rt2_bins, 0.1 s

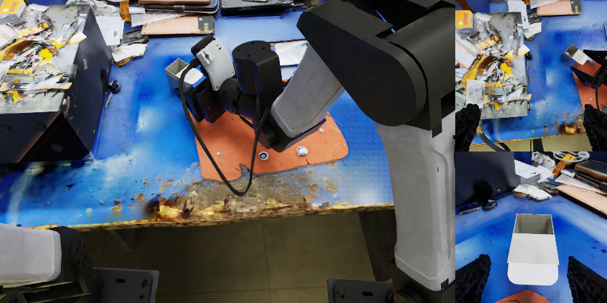R 384 107 46, 57 76 -32, 80 -60 0, 71. L 275 273 318, 49 -1 -87, 0 -100 1, 94. Camera -82 -3 545, 53 6 -85, 6 -100 -3

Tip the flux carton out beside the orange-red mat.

0 130 131 127 128 127 128 61 128 128 128 128 128 128 0
